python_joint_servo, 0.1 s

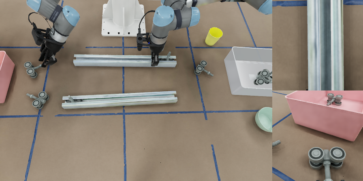R joints 14 -80 116 -120 73 147, 327 -415 42, 32 -64 -70, -90 -44 0, 39. L joints -21 -117 -104 -95 -104 16, 311 156 25, 0 0 -100, -100 3 0, 54. Camera 853 -6 814, -42 7 -91, 5 100 5
right.servo_j([0.244, -1.392, 2.017, -2.100, 1.282, 2.570])
right.gripper.move(0.039)
left.servo_j([-0.364, -2.035, -1.810, -1.653, -1.810, 0.285])
left.gripper.move(0.054)

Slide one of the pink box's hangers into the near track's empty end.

right.servo_j([0.247, -1.432, 1.979, -2.015, 1.274, 2.554])
right.gripper.move(0.038)
left.gripper.move(0.014)
